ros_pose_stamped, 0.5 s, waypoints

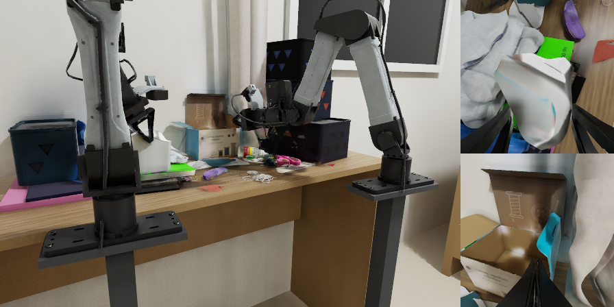R 438 -98 124, 91 37 -15, 38 -92 2, 3. L 272 229 127, 23 -39 -89, -93 -36 -8, 66. Camera -485 322 251, 89 -38 -23, -40 -92 0
right_pose: {position: {x: 0.4383, y: -0.0978, z: 0.1244}, orientation: {x: -0.744, y: -0.153, z: -0.639, w: 0.120}}
right_gripper: {position: 0.0031}
left_pose: {position: {x: 0.2716, y: 0.2294, z: 0.1265}, orientation: {x: 0.798, y: -0.556, z: 0.211, w: 0.099}}
left_gripper: {position: 0.0659}

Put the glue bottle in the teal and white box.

right_pose: {position: {x: 0.3892, y: -0.1148, z: 0.1273}, orientation: {x: -0.779, y: -0.298, z: -0.550, w: 0.042}}
right_gripper: {position: 0.0224}
left_pose: {position: {x: 0.2694, y: 0.2301, z: 0.1428}, orientation: {x: 0.794, y: -0.558, z: 0.230, w: 0.078}}
left_gripper: {position: 0.0815}
